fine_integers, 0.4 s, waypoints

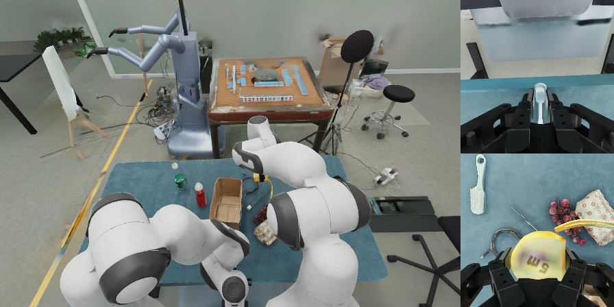R 583 -163 215, 0 -11 -99, -100 -3 1, 65. L 166 -40 29, 33 0 -95, 1 100 0, 15. Camera -117 -55 1086, 69 4 -72, 2 -100 -3
58303,-16331,21466,21917,-21344,1104,6492,16586,-3996,2939,140,28086,15,1503

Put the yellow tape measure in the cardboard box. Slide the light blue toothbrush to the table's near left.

58574,-16163,21461,21891,-21409,1068,2478,16237,-4966,2557,-28,28011,38,43
